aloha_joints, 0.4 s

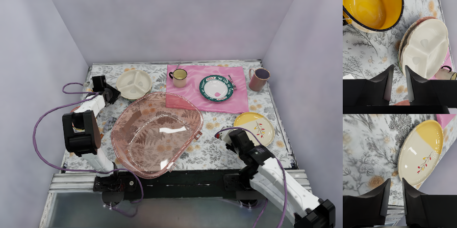R joints 29 33 20 -46 23 -30, 164 -309 54, 62 -11 -78, 61 -56 57, 23. L joints 7 100 64 -10 1 -49, 453 337 86, 69 9 -71, 62 -57 54, 25. Camera -183 16 952, 51 2 -86, 0 -100 -3
[0.130, 1.737, 1.116, -0.181, 0.009, -0.863, 0.28, 0.511, 0.582, 0.355, -0.805, 0.399, -0.532, 0.25]

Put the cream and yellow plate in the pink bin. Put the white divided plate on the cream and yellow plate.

[0.130, 1.737, 1.116, -0.181, 0.009, -0.863, 0.26, 0.503, 0.599, 0.347, -0.768, 0.395, -0.555, 0.24]
